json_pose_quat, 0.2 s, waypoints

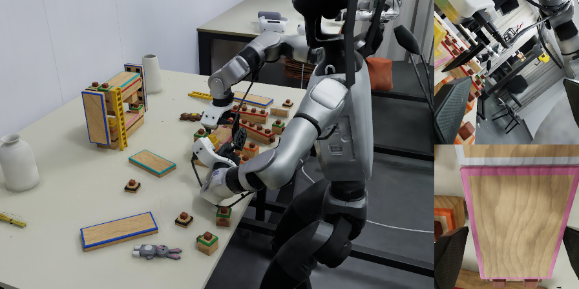R 298 -35 42, -1 -2 -100, 100 -7 -1, 73. L 221 85 115, 6 -95 29, -61 20 77, 75. Camera -87 1000 638, 31 -81 -49, -93 -36 0
{"right": {"position": [0.298, -0.035, 0.042], "rotation": [0.003, 0.732, 0.682, -0.010], "gripper": 0.073}, "left": {"position": [0.221, 0.085, 0.115], "rotation": [0.756, 0.571, -0.168, 0.274], "gripper": 0.075}}

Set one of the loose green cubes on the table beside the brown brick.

{"right": {"position": [0.298, -0.036, 0.074], "rotation": [-0.002, 0.737, 0.676, -0.014]}, "left": {"position": [0.220, 0.085, 0.115], "rotation": [0.752, 0.575, -0.172, 0.272], "gripper": 0.076}}
